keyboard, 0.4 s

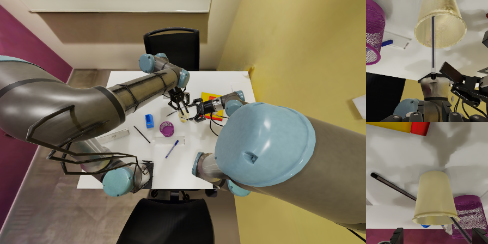R 36 660 308, -86 50 -6, 7 0 -100, 88. L 11 582 277, 43 46 -78, 87 0 48, 26. Camera 764, 0 94 35, 100 0 0

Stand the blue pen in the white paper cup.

R> d2 r3 L> x1
